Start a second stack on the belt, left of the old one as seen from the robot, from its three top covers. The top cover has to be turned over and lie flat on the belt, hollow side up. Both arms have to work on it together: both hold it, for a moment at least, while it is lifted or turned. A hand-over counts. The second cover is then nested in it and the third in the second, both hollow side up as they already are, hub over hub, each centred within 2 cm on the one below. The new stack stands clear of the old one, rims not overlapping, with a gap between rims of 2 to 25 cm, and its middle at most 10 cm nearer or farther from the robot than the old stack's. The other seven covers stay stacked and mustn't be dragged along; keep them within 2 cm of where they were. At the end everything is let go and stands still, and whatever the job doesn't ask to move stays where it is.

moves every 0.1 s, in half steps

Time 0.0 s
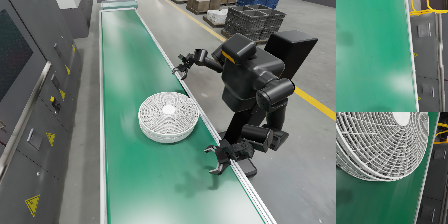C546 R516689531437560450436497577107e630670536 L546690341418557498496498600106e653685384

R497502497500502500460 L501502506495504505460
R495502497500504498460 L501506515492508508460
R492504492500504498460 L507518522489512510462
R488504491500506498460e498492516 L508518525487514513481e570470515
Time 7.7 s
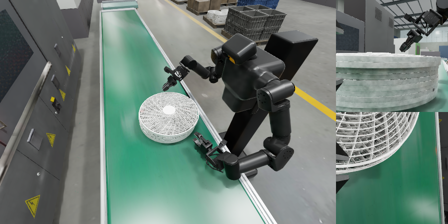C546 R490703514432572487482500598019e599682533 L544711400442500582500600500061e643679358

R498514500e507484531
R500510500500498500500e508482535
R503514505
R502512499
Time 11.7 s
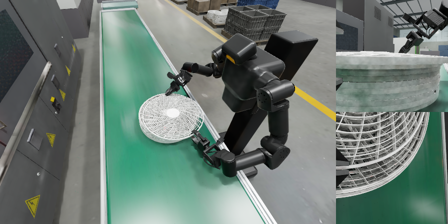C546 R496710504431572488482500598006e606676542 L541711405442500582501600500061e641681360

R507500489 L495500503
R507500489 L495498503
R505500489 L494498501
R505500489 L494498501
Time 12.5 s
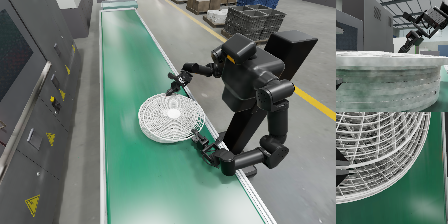C546 R498710502431572488482500598006e607676541 L540711406442500582500600500061e640682361

R505500489e499496506 L496500501
R504500493e496496507 L496500501500500502460
R501500496 L496500499500500502460
L496498499500500500460
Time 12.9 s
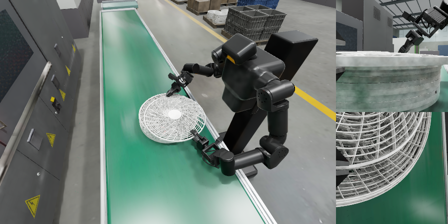C546 R498710501431572487482500598006e607675542 L540712406443500582500600500025e640682361

L497498497500498500469
L499498498502498500481
L498500500500500500488
L498502500500500500488
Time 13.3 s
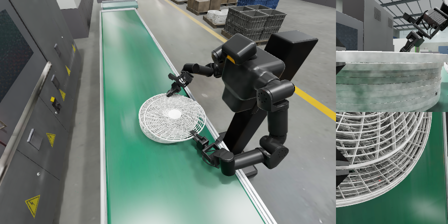C546 R499710501432572487482500598006e607675542 L540711406443499582500600500013e640682361

L499502498498500500488
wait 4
R500494498 L500492500
R500490498499498498496 L500480500
R500488498497498497496 L500472500
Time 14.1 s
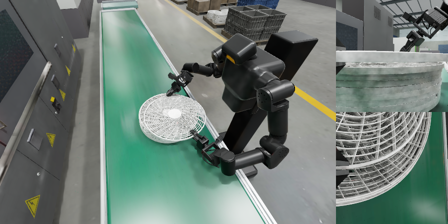C546 R499709501432572487481501598006e606676542 L539709406443501582500600499013e641682361

R498486500497500497496 L500470500
R500488500497500497496 L502468500
R498486500496500499496e489494512 L501468502
R500492500e494490517 L501478502
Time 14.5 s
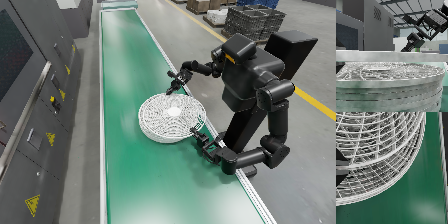C546 R498706501433573485481503598006e604676542 L539703406442501582500600499012e642681361

R502494500497500497496 L501478502
R504494501 L503472503
R500490500497500497496 L501466502
R500490500497500495496e487488520 L501464502
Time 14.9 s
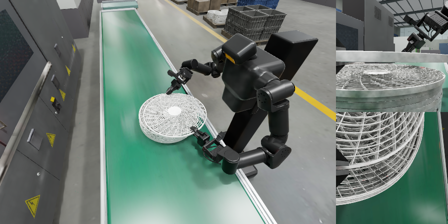C546 R498704501434573483481505598006e603676543 L539700406442502582501600498012e642681361

R500490500497500497496e486484525 L501464504
R501492502497500497496 L502464507
R503494503 L502462507
R500494502497500495496 L503464505
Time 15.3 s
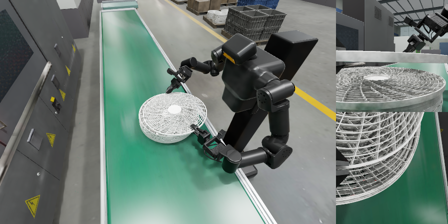C546 R498701501435574481482509598006e601673546 L539694406442503581501600498012e643681360

R500494500e489484522 L503466505
R500492502e493480527 L503470505
R503498503499498498496 L504472507
R503502503 L503476505
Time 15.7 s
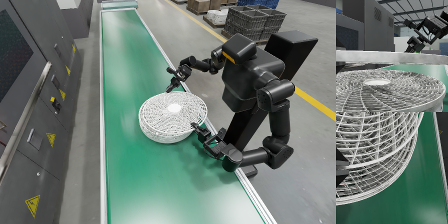C546 R498699501436574480481511598006e599671549 L539690406442503581501600498012e644680359

R501500502 L503476505e505494489
R502500500 L503474505e505494489
R501498502499500496496 L502476507
Re495488513 L502478507
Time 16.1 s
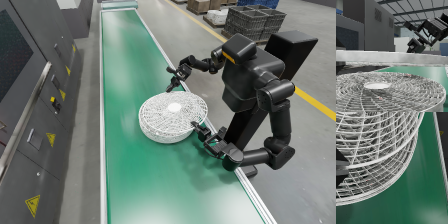C546 R498698501437575479481512598006e598671550 L538687406442502581501600498012e644679358

R500498502e497488514 L502480507
R503500503 L505480505
R503502503 L505482505
R501502502 L502482507
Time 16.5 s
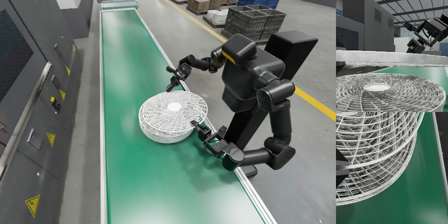C546 R498697501437575479481512597006e598669551 L538686406442502581501600498012e644679357

R501500502499500498496 L502482507
L503480505
R501500502 L503480505
R501500502 L503482505
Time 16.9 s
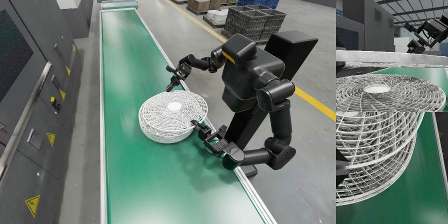C546 R498697501438575478481514597006e597669552 L538684406442502581501600498012e644679357

R500498502 L502482507
L502480507
R500500502499500498496 L503480505
R501500502 L503482505
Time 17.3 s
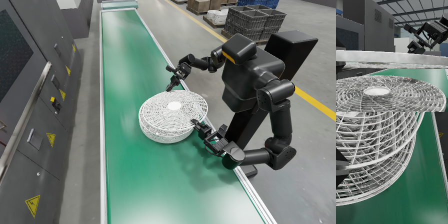C546 R498696501438575477482514597006e597669552 L538682406442502581501600498012e644678357

L505486505
L505488505
L503490505
L503490505
L503490505
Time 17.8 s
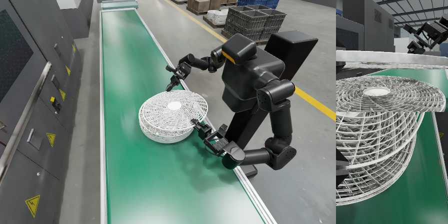C546 R498696501439576477482514597006e597669552 L538682407442502581501600498012e644678357

L503490505
L501494502
L501496502
hold
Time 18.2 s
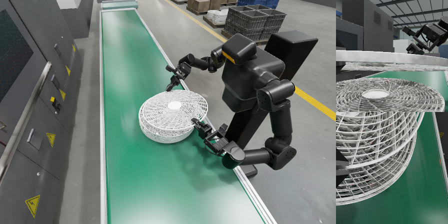C546 R498696501439576477482514597006e597669552 L539681407442501582500600499012e644678357

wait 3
R500500500500500500514
R500500500500500500514
R500500500500500500511
hold
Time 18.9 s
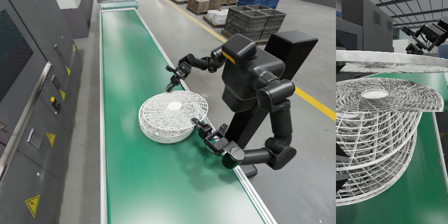C546 R498696501439576477481515597018e597669552 L539681408443501582500600499012e645678357

hold
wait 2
R500488500
R500476500
R498476501
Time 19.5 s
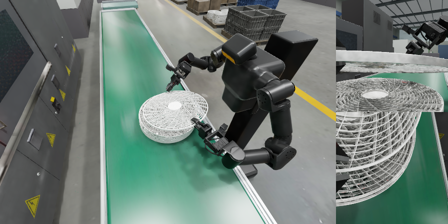C546 R499694501439576477481515597018e596668553 L539681407443501582500600499012e645678357

R495476503500502502510
R498472501500502502510
R498476501501500502507
R498488501
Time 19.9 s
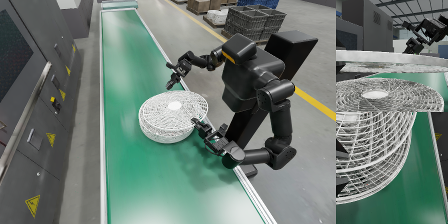C546 R499689501438575477481514597028e594666554 L539681407443501582500600499012e645678357

hold
hold
hold
L503494486
L507488473
